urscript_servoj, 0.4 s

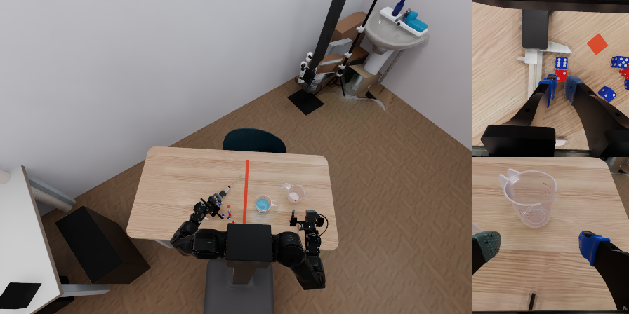R joints -26 35 12 79 29 14 15, 238 -304 101, 87 3 -49, 3 -100 1, 95. L joints -13 -36 36 69 -28 -20 29, 263 166 16, 35 -28 -89, -62 -78 0, 13. Camera -121 39 1347, 47 2 -88, 5 -100 0
servoj([-0.4534, 0.6108, 0.2117, 1.3772, 0.5148, 0.2519, 0.2566]) # right
rq_move(2) # right
servoj([-0.2265, -0.6201, 0.6313, 1.2109, -0.4849, -0.3539, 0.4988]) # left
rq_move(221) # left

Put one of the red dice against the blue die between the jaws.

rq_move(1) # right
servoj([-0.2280, -0.6184, 0.6313, 1.2098, -0.4848, -0.3483, 0.4986]) # left
rq_move(181) # left
